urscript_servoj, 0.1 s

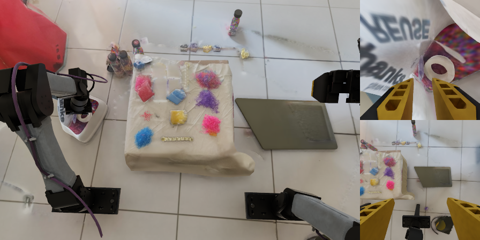R joints -12 77 97 -84 -7 -11, 270 -346 540, 45 3 -89, 3 -100 -3, 93. L joints 13 138 70 -19 -30 1, 348 472 113, -6 50 -87, 19 -85 -50, 29. Camera 47 6 962, 31 1 -95, 3 -100 0
servoj([-0.2075, 1.3441, 1.6898, -1.4696, -0.1249, -0.1968]) # right
rq_move(0) # right
servoj([0.2184, 2.4043, 1.2192, -0.3276, -0.5221, 0.0260]) # left
rq_move(175) # left

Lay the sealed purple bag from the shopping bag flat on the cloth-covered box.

servoj([0.2393, 2.4464, 1.2098, -0.2736, -0.5495, 0.0526]) # left
rq_move(185) # left
